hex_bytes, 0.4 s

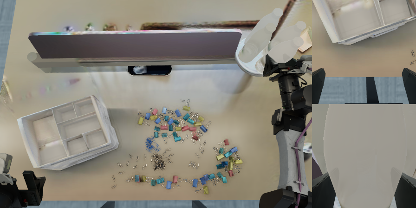R 431 709 349, -5 -4 100, 100 2 5, 59. L -353 643 -54, 1 76 65, 100 -1 0, 87. Camera 1002, 1 97 24, 100 -1 0

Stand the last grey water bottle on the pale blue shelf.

7AF7FE8777F98067FA83780080080080080080000E
